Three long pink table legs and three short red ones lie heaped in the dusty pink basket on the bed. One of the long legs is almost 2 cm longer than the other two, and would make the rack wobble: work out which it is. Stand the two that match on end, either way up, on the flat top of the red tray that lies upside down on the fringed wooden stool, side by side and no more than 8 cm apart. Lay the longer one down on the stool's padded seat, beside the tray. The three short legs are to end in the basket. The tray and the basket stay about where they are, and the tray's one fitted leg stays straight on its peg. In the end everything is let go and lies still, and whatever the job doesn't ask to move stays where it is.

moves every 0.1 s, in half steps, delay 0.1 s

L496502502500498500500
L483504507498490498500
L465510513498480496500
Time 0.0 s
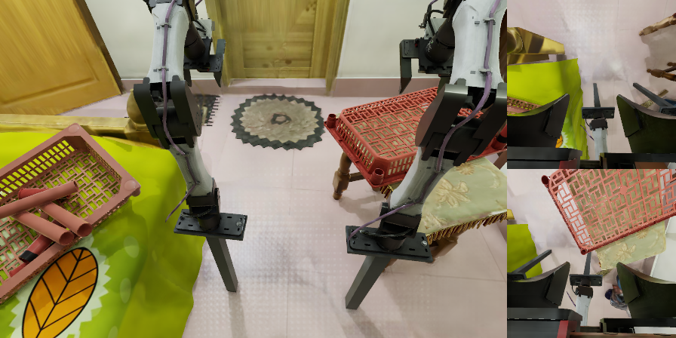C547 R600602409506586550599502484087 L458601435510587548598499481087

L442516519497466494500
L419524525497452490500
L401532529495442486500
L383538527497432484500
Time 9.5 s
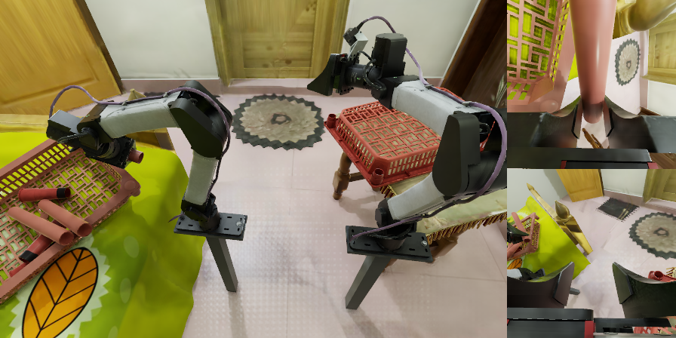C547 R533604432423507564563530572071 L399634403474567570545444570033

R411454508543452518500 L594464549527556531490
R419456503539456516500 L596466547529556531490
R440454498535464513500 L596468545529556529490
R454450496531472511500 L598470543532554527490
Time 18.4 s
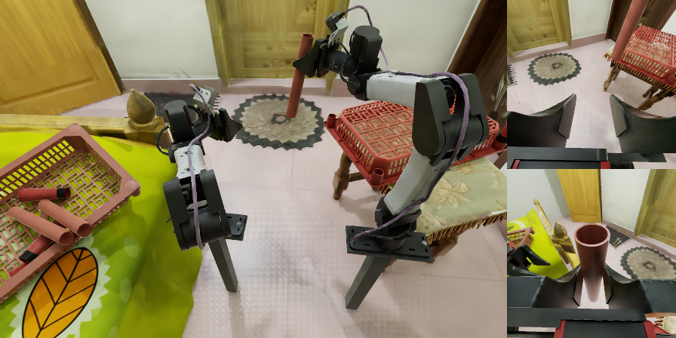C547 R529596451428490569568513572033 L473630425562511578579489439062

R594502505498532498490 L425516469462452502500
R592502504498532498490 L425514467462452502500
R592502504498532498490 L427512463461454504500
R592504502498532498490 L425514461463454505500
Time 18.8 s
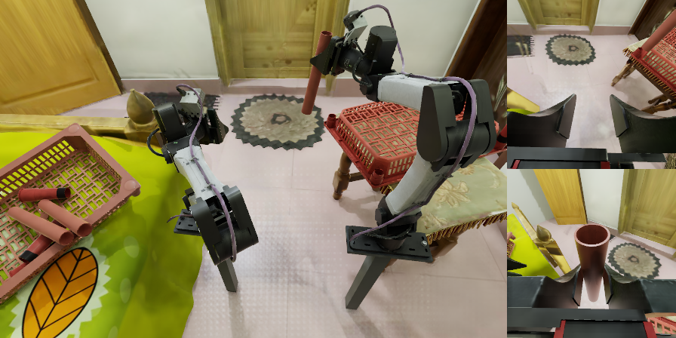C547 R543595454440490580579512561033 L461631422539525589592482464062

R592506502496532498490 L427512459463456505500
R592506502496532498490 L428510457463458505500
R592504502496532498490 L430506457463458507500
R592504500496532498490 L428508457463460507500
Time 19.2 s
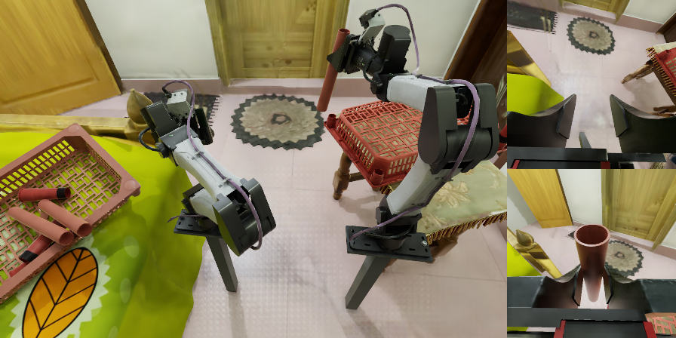C547 R556596457454491588587511547033 L449632417516539591598481491062

R592504500496532496490 L428512455461460506500
R590504500498530496490 L426510455461458506500
R590500500498530496490 L426506455461460506495
R590498500498532498490 L424504455461460508495
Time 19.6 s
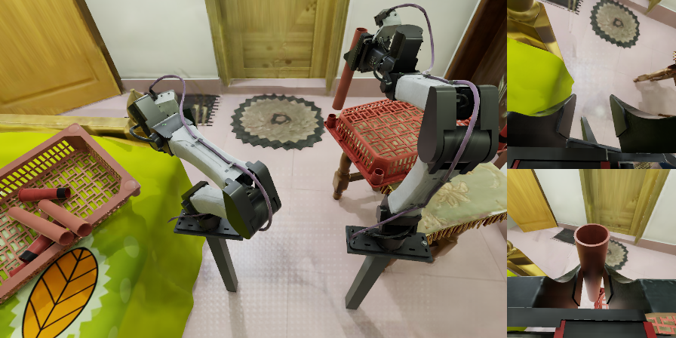C547 R570597459468493594594510533033 L438634412496554584598484515060

R590498502498532498490 L420502454459460508500
R590496504498532496490 L420502454459460508500
R592494506498532496490 L418500452457460508500
R594492509498532496490 L416500450457460508500
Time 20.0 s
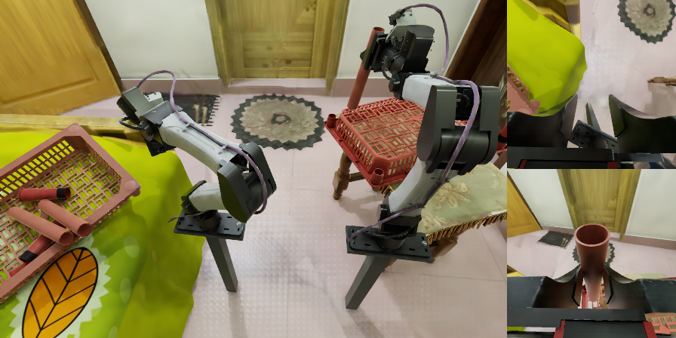C547 R583598460483495598598509517033 L426635407479569570593492536057

R595492513498532496490 L416498448457460508500
R595494515498532496490 L416496448457458508500
R595498515498532498490 L417494446455460508500
R595496515498532498490 L415492446455458508500
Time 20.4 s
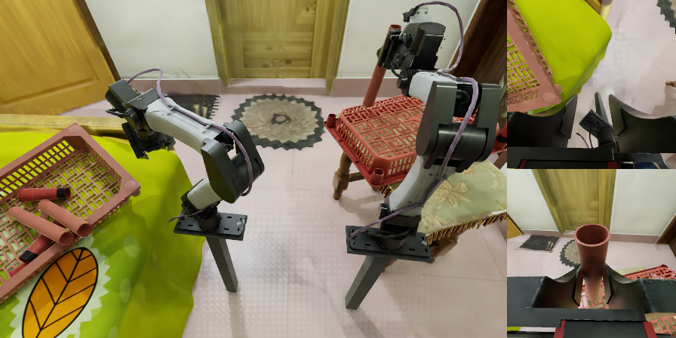C547 R597598462499496600600507502033 L414636402465580549585505552057

R595494513498532498490 L415492444455458508500
R595492513498532496490 L417494442453458508500
R595492513496534496490 L417492440453460506500
R595494513496534496490 L417488440453460506500
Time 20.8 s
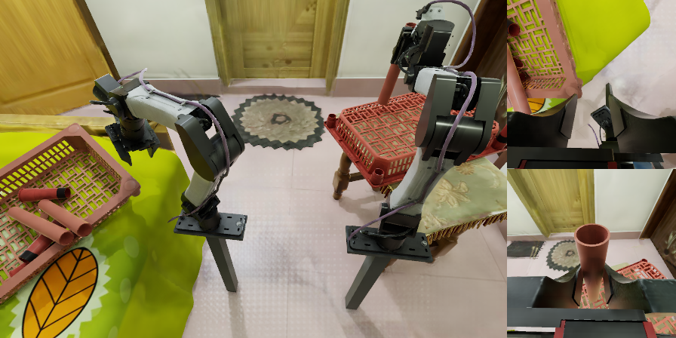C547 R610598464514497599599505486033 L401638396457587524575519563057

R597496511496534496490 L417490438451462506500
R600498509496534498490 L419490438449462503500
R592498506496530498490 L419490436448464501500
R584496506496528498490 L420490434446464501500
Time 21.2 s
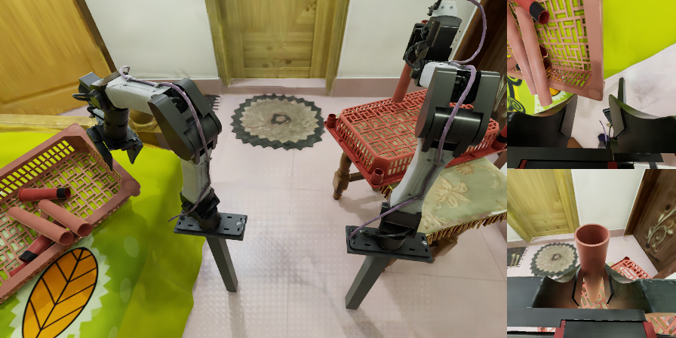C547 R624599467529498596596503471033 L387638391454589497564535568057

R564496502498522498490 L424490431444466499500
R548496500498516498490 L426490431442468497500
R532496499498510500490 L426490429440470495500
R522494498500508500490 L428488427440470495500
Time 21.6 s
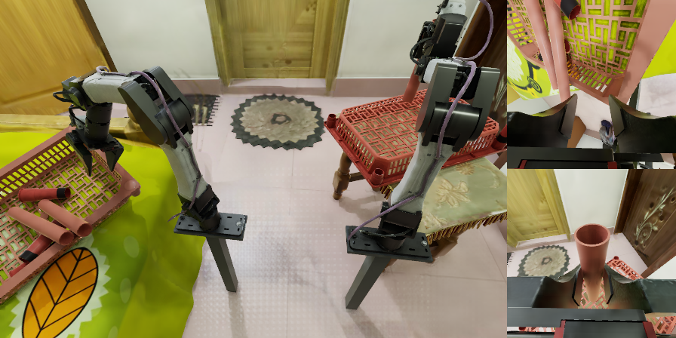C547 R631599468537499593593501463033 L373638385455585471554551567057

R516494497 L436488428440474493500
R514494497 L446488433445478491500
R512494497 L459488440451482489500
R512494499 L478488452463486491500
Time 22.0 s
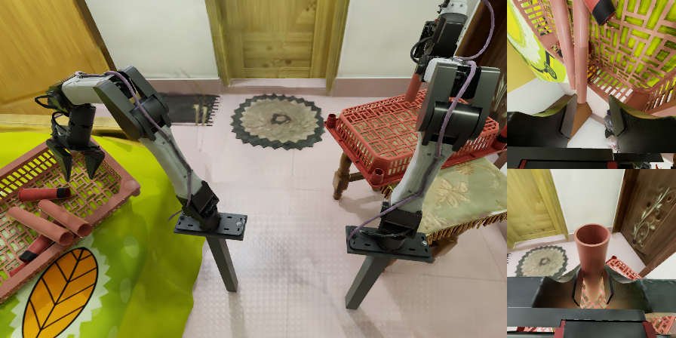C547 R631599467539499592592501461033 L362639378460576449548564559057

R510494499 L486488455467488489500
R508496499 L488488459469488489500
R504500498 L484492460469488489500
L488496461471490487500
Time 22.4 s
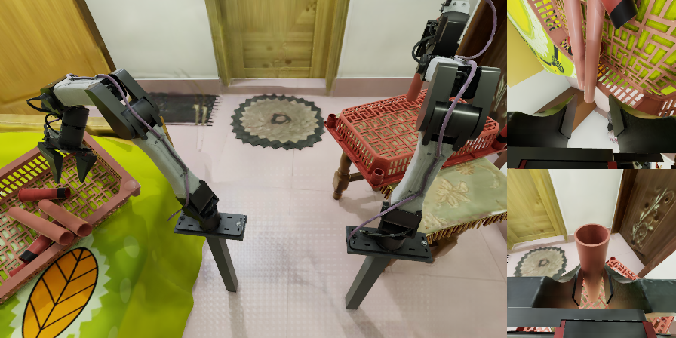C547 R633598467540499592592501460033 L358638376463572441546569556057

L491496463471492487500
L495494465475492488500
L493494467477492490500
L493496467475492488500
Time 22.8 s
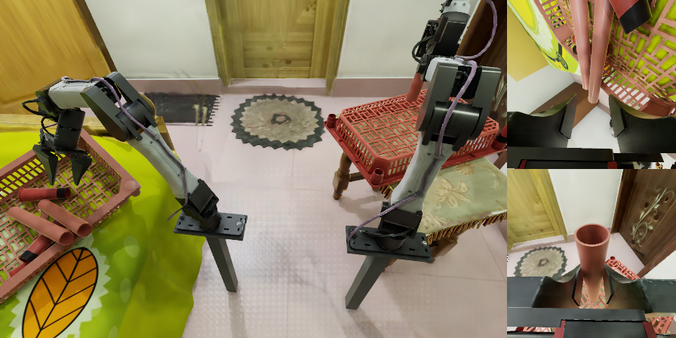C547 R633598467540499592592501460033 L355638374465569436546572552057

L493498467475492488500
L499498472479494488500
L505498472481494488500
L506496474483496490500
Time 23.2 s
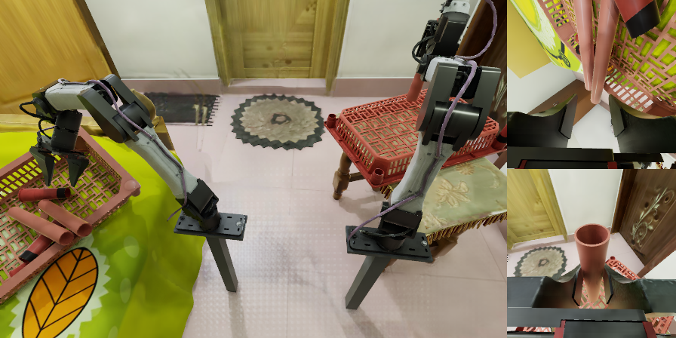C547 R633598467540499592592501460033 L354638373467567434546573551057

L504496476485496491500
L504498476485496491500
L504498476485496491500
L506500480487496491500
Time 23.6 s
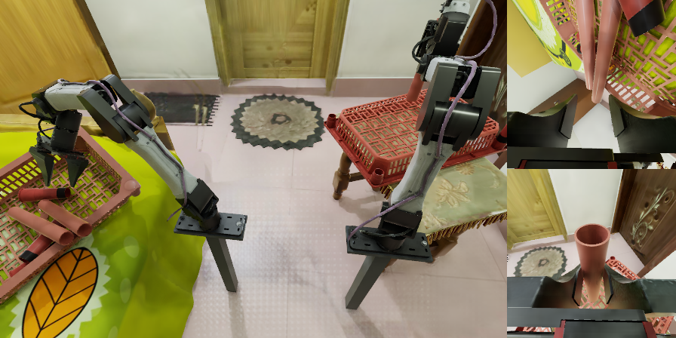C547 R633598467540499592592501460033 L354637371468565432546574549057

L505500486491498491500
L505498492494500495500
L502496496
hold
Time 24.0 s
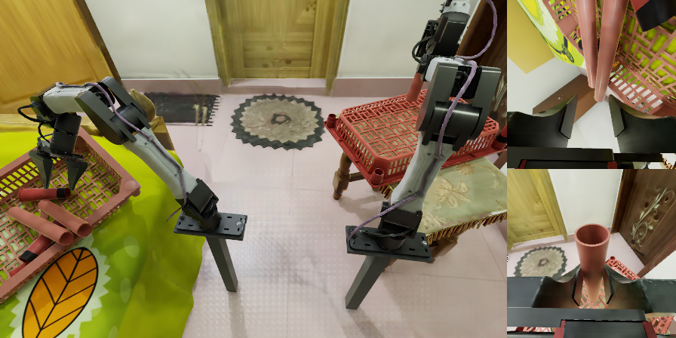C547 R633598467540499592592501460033 L354637369470563428548575546057

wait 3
R500506502 L502508498
R500512502 L504516496500500498500
R500526502 L509536491498500496500
R500538500 L513554487
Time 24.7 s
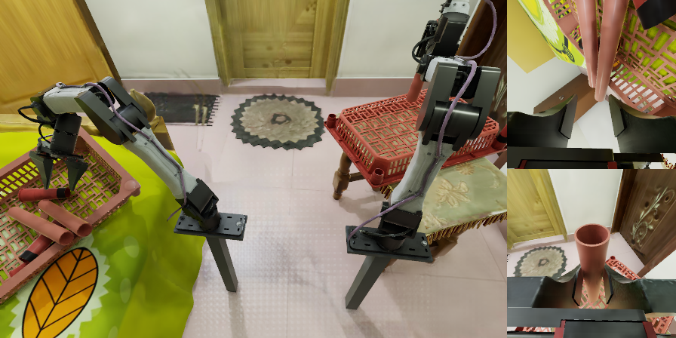C547 R633599467540500592592501460033 L355639369472563428549574545057

R500546500500498500490 L508564479500498498500
R498552500 L498560474
R498538500 L490534483503500508500
R496528500 L484528480503502508500
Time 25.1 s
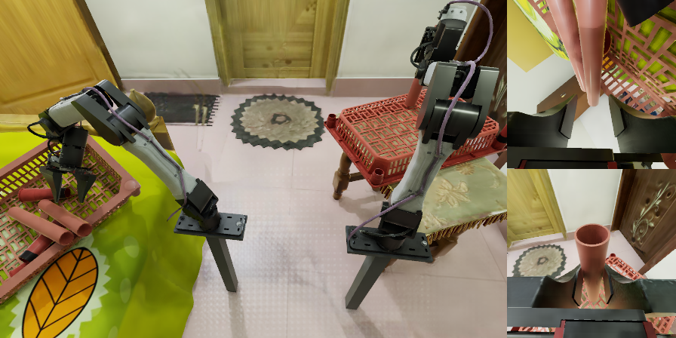C547 R634605467540502592592501460033 L358649364477562425552573545057

R496520498 L478520482505504511500
R496522498 L480522478503504508500
R496522498 L484514482503504508500
R496522498 L483508488503506508500
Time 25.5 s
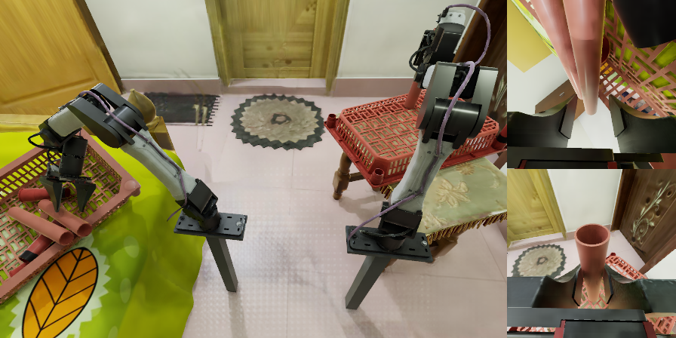C547 R634606467540501592592501460033 L357653360477563425551573546057

R494522497 L483506492503506508500
R494524497 L485504489503506508500
R496526498 L485502487503504508500
R496524498 L487502489503504506500
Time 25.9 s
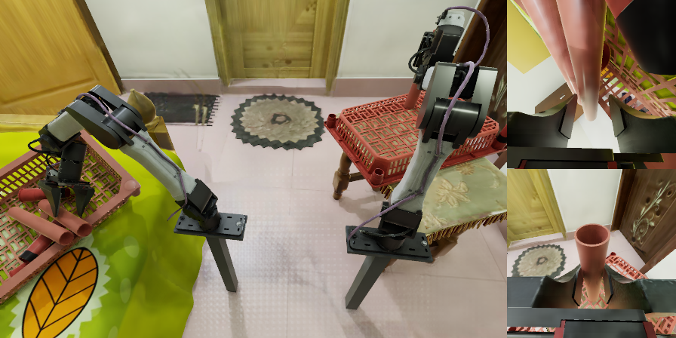C547 R634607467540500592592501460033 L356656358477563426552573545057

R494524497 L487498491503504508500
R494524497 L489500493503504508500
R494524497 L492500495503504506500
R494524497 L492496499503504506500
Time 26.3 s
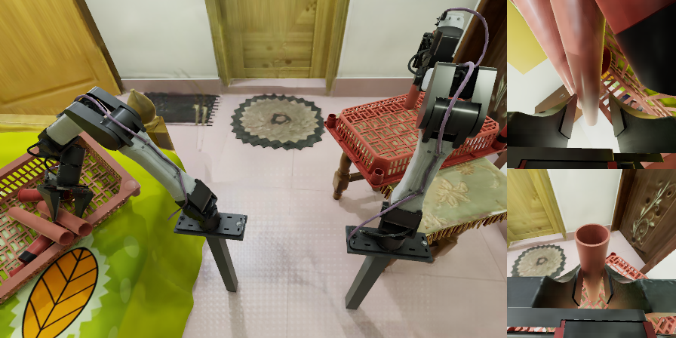C547 R634607468540499592592501460033 L355657356476563426552573545057

R494524497 L492492501503504508500
R494524497 L494492501503504508500
R494524497 L496492502503504506500
R496524498 L496492502503504506500
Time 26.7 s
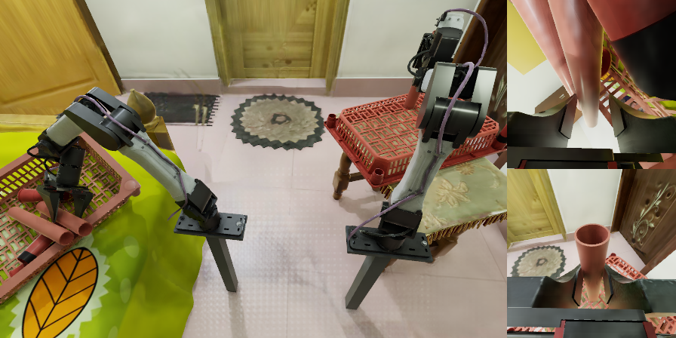C547 R634607467540497592592501460033 L354658356476563426552573545057

R496524498 L496488502503502506500
R496524500494500501490 L494488501503502506500
R496524500492500503490 L496492502
R496524500492500503490
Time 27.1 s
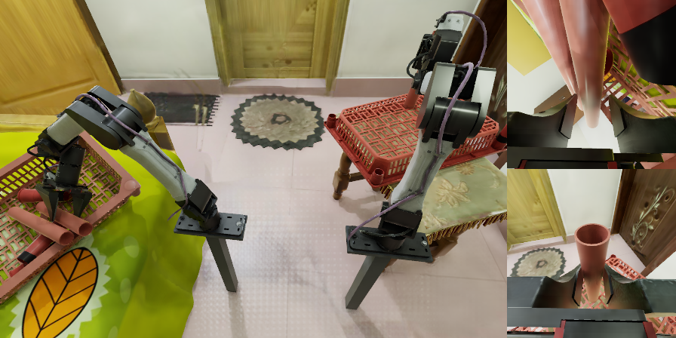C547 R634607467540496591592501460033 L353656356473563427550574545057

R498524498492500503490 L502504500
R498522498492500503490 L502506500
R498522498492500503490 L502504500
R498522498492500503490 L502504500
R500522498492500503490 L502504500
R500522498492500503490 L502504502
R498520498494500503490
R498516500494500501490
R500516498494500501490
R500516498494500501490
R500516498494500501490
R498516500494500501490
R500516498494500501490
R500514498
R500514498
R498514500
R500514498
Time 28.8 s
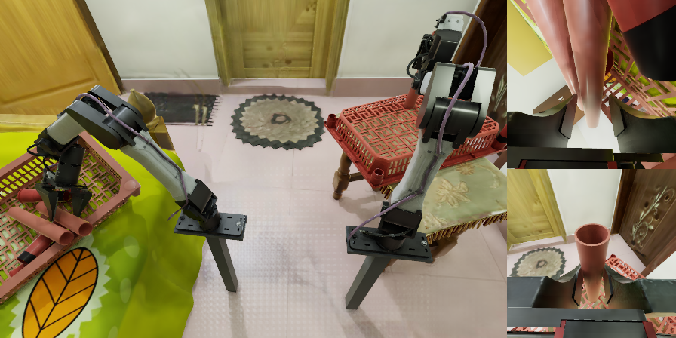C547 R634607467540496591592501460033 L354656356473563427550574545057

R500514498
R500514498
R500514500
R500514498
R500514498
R500514498
R500508500 L500500498498500500491
R498504500 L500500498498500500491
R498504500496500502527 L500500498498500500460
R500504498496500502527 L500502498498500500460
R500502498496500502525 L500500498498500500465
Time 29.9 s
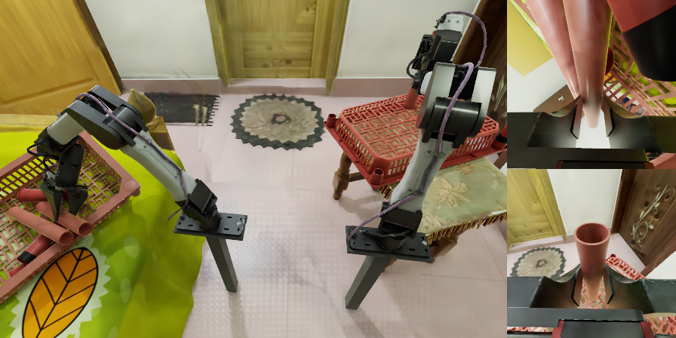C547 R633616466540508591592501460057 L354656356473563427550574545032

R503442508519500494500 L500502500500500500468
R507386517536500485500 L500502500500500500468
R510366523544500482500 L500502500500500500468
R510364523546500482500
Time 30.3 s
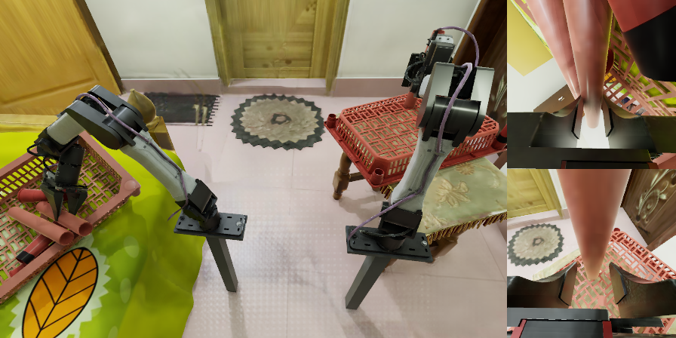C547 R632626464539521590592500460059 L354656356473563427550574545032

R507364515544500482500 L500492500
R501370506544500482500 L500482500
R491380485540500484500 L506458501
R485386466537500485500 L512434501
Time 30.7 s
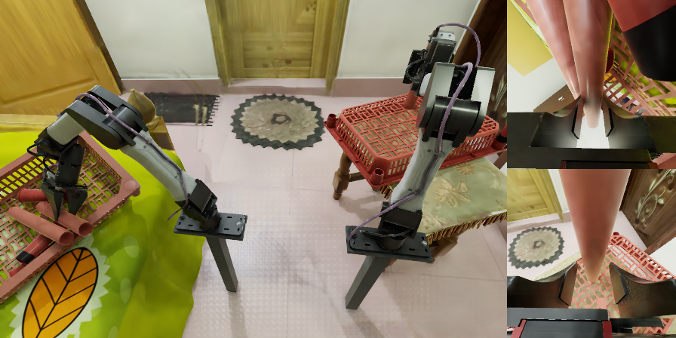C547 R632621464540517590592500460059 L354656356473563427551574545032

R473396449535498487500 L526418506504502502490
R465408443531494487500 L537406511511504509490
R452412451529486489500 L552412527523508516490
R441412462527480490500 L567432538531514517490
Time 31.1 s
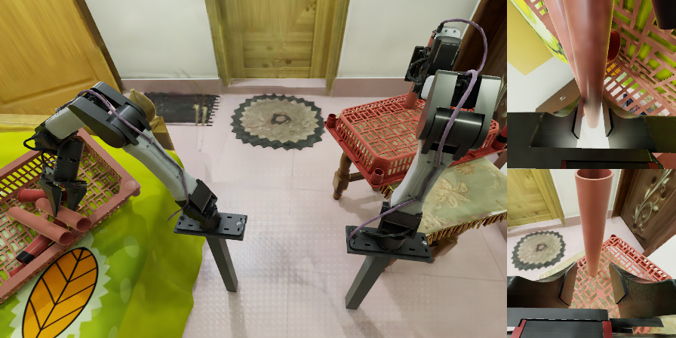C547 R627613455538511592592501461059 L358646357471565429550573546032

R428414475525472492500 L578458547537518513490
R419422483521466494500 L576474551543520514490
R407432487518460496500 L567480556547522516490
R401440489516456497500 L561480560549524519490
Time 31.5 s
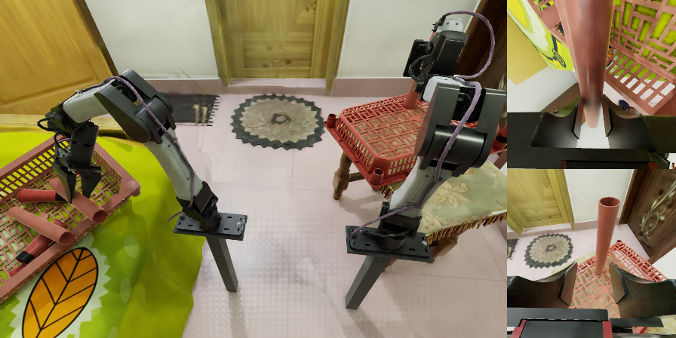C547 R618605451527506596596502473059 L373641363464574443553567553032

R397444488514456497505 L556480563550524519490
R395446486514456497505 L556480565551526517490
R395448486516454497500 L556480567553528515490
R395446486516454497500 L558480570553530513490
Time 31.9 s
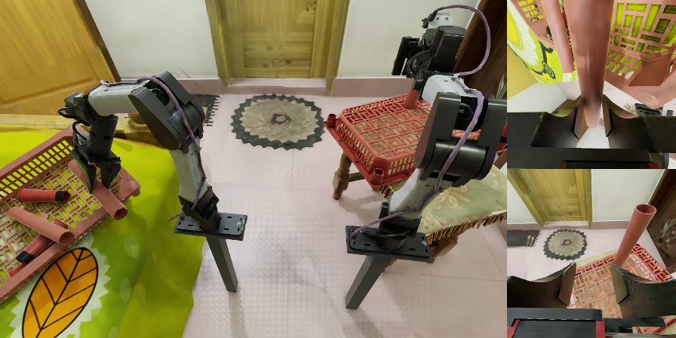C547 R604601449506507600600503493064 L385638370454581465556558559032

R397448484518456498500 L558480570553530511490
R393448484518456498500 L560480572551532509490
R393446482518456498500 L564482570552532507490
R395448480518456498500 L568482571550534505490
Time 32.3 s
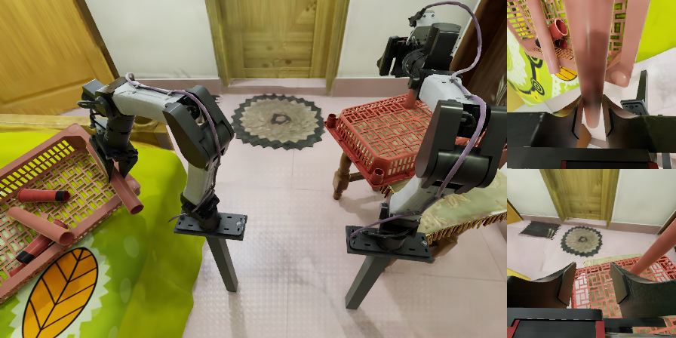C547 R590599447486507599599505514064 L395635378446584491563547562032

R397448481518456498500 L574482569550534501490
R397448481520458498500 L576480569550534499490
R397444481522458498500 L578482567549536494490
R398440479522458498500 L580480568549536494490
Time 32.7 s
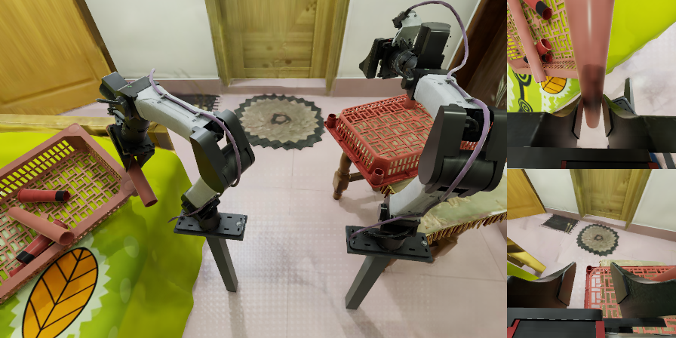C547 R575599445466508594594507534064 L407632386446582517572535560032

R400440479522458498500 L582480568549538492490
R402440477524458500500 L584478568549540492490
R402436479526458500500 L584476568547540490490
R404436479526458500500 L584474570547542490490
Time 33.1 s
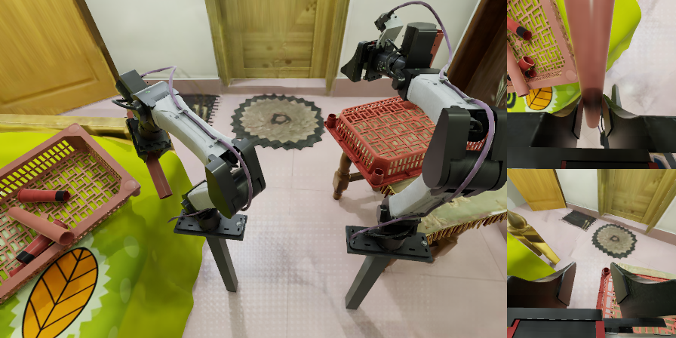C547 R560599442448508585585509551064 L419630393454578542583522551032

R401436481526458500500 L584472570547542488490
R403440485524458502500 L584470568547542488490
R403448487522458502500 L584466570547542488490
R405458489520458502500 L584460572549544488490
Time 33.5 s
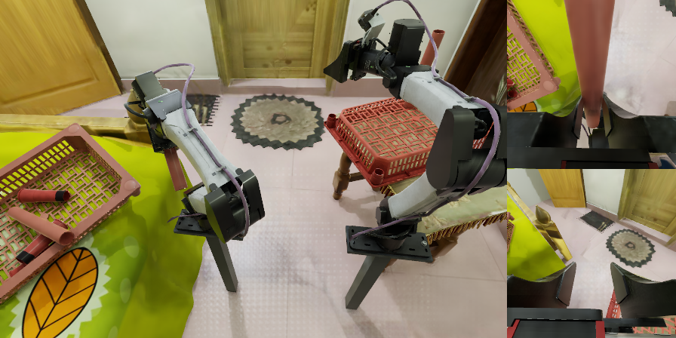C547 R545595439431506573573509568064 L433629400469573562593510535032

R405460487522458504500 L579454576553544491490
R405458487522458504500 L577448577555544489490
R405456487524458504500 L579442580555544489490
R405450487526458506500 L581436580555546489490
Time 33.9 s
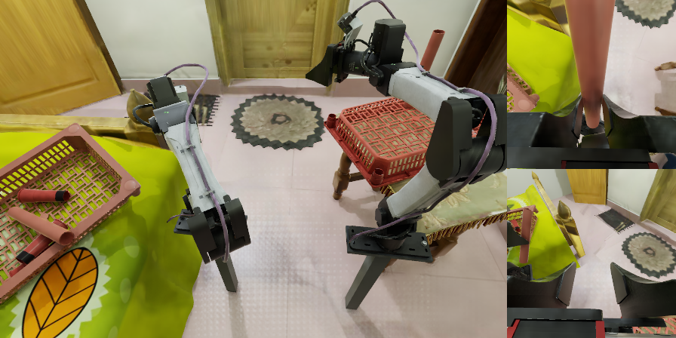C547 R531597436418507557557511581064 L445629406489564576599500515032

R413450488528462507500 L583432580555546489490
R421452491527466509500 L583430576555546487490
R440452495527474509500 L584428574556546485490
R454450498527478509500 L586424574558548485490
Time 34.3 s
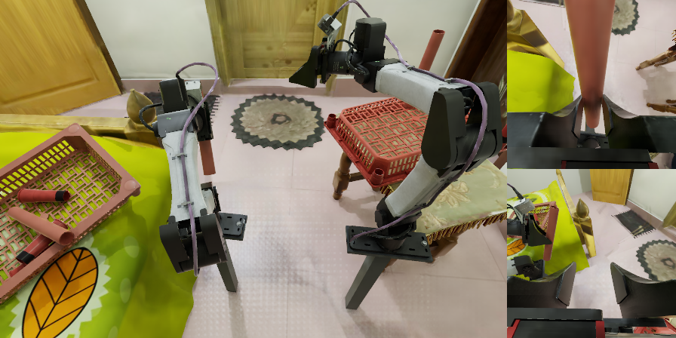C547 R519597433410506542543512589064 L457628413510554583599493493032

R472450501527486509500 L590420573558550483490
R480450504527490509500 L592416571558552483490
R485454507525494508500 L592414569556554483490
R485454507525494508500 L594416567554556483490
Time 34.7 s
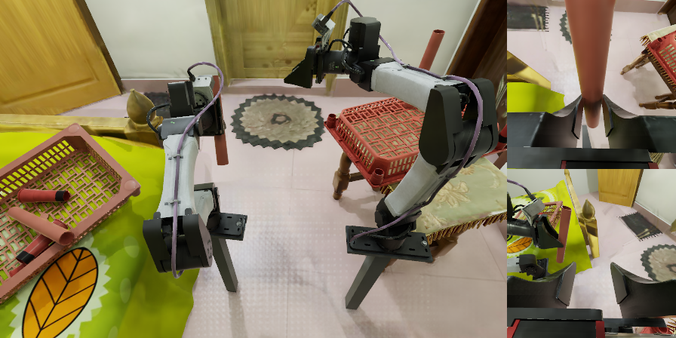C547 R517597433408505539540512591064 L469625421532541586595488471032

R485456507525494508500 L595416563552558485490
R489458507524496506500 L597414557554558483490
R493464505520498506500 L598410553554560483490
R497468506518500506500 L598410549556560483490
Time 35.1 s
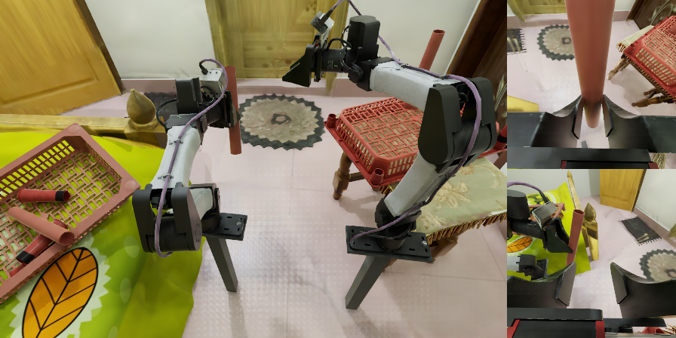C547 R516594433407502537537507592064 L480623428554530579584485448032

R497478506514500503500 L594408545554560485490
R498486504508500503500 L587410536554556485490
R500492502 L572412525549546486490
L563410518547540488490
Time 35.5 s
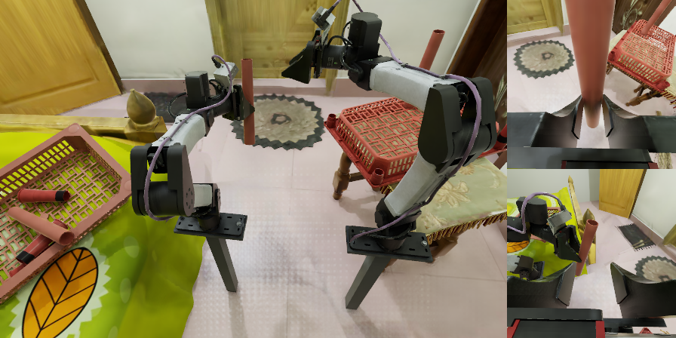C547 R515591434407498537537503593064 L491623435571521567570485430032

L555410511547538488490
L549416511541534490490
L541418510539530492490
L537416507539528492490
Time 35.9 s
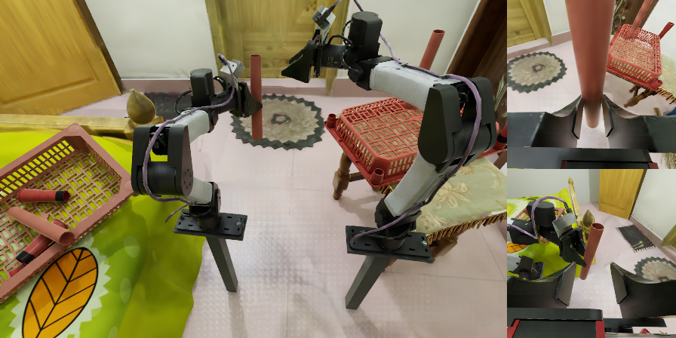C547 R515590434407498537537502593064 L497622437579514559561487422032

L531414507539524492490
L530416507537522491490
L532418505535522493490
R500504500 L531420507535522493490
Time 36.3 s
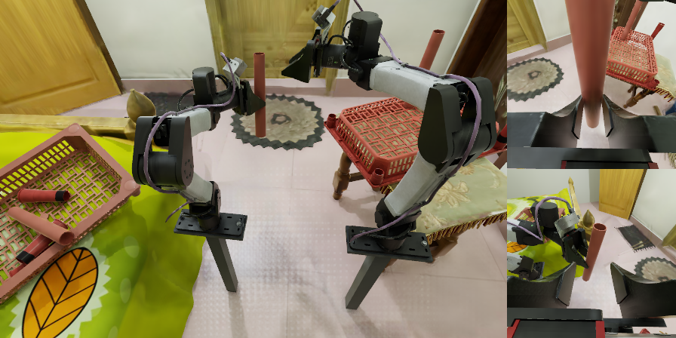C547 R515590434407498537537502593064 L499620438583511555556489418032

L528424505533520493490
L520428502531516493490
L516428499529514495490
L516430497529514495490
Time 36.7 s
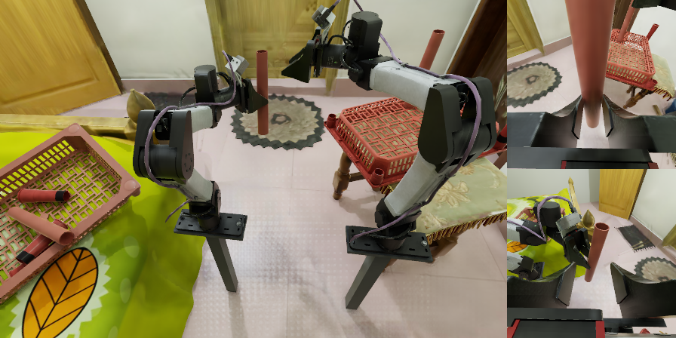C547 R515590434407498537537502593064 L501619439585509552553490416032

L514432499529512495490
L514434499527512494490
L512442499524510496490
L508458499518506498490
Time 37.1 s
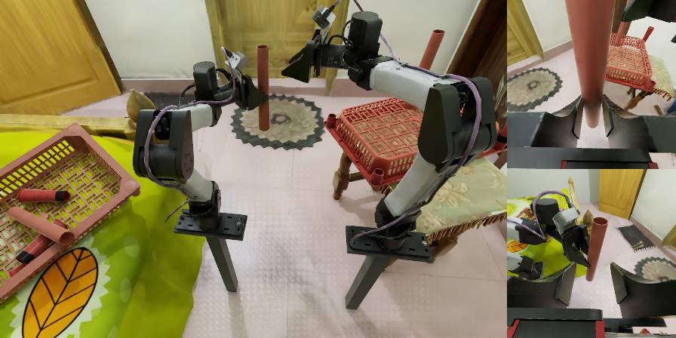C547 R515590434407498537537502593064 L502613439587504549549496413032

L504478498510504499490
L500492500
L500496502
hold
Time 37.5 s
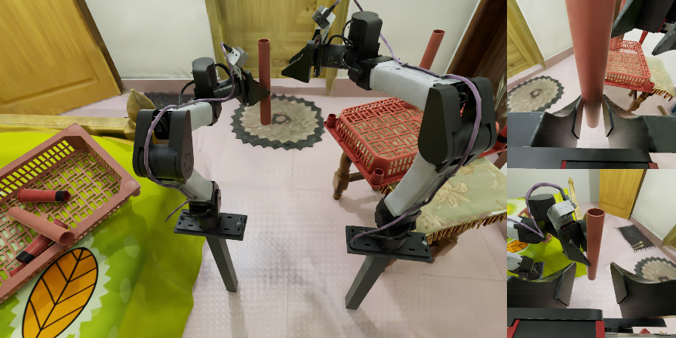C547 R515590434407498537537502593064 L503610439588501547547499412032

hold
L498502502
L498502502
L498504502
L498502502
L498504502
L498504502
L498504502
R491502505
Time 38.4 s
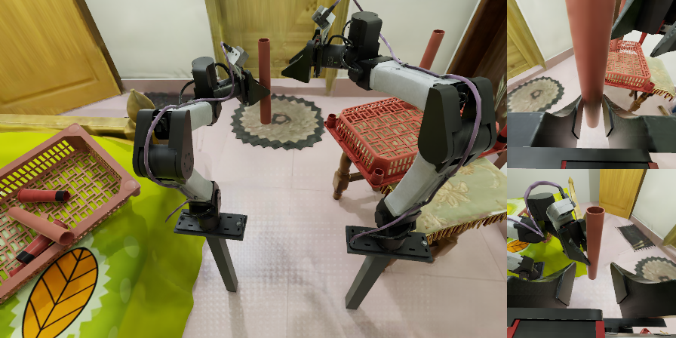C547 R515591434407498537537503593064 L503610439588501547547500412032

R483502508
R462504521498500500500
R447500531
R434492538
R432490540500506502500
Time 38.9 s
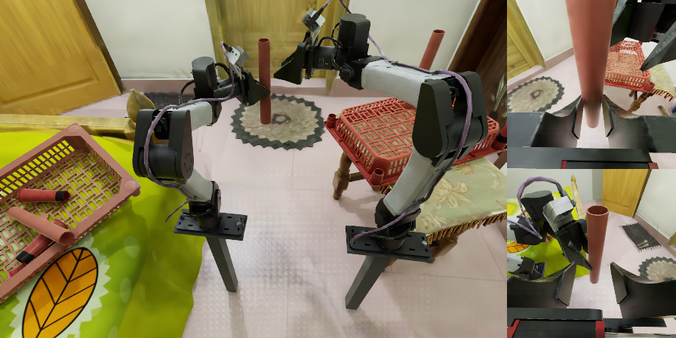C547 R507593436406500534534505594064 L503610439588501547547500412032

R438486539502506502500
R446486537502508502500
R467488531504508502500
R480490524504508502500
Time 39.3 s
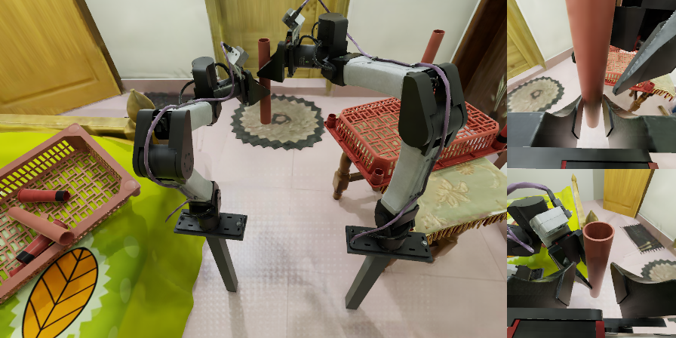C547 R497593440406500534534506594064 L503610439588501547547500412032

R492488517504506500460
R497484514504506502460
R499484510504504502460
R497484506504502502467
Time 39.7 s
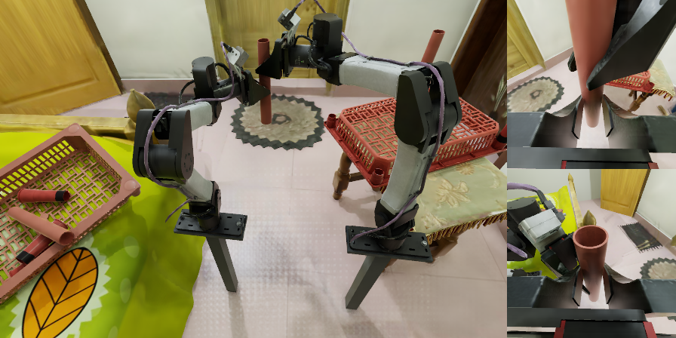C547 R496594442407501536536506593033 L503610439588501547547500412032

R498484504504500502468
R498484504504500502468
R498484504 L500502500500498500530
R498484504506502503490 L500502500500498500530
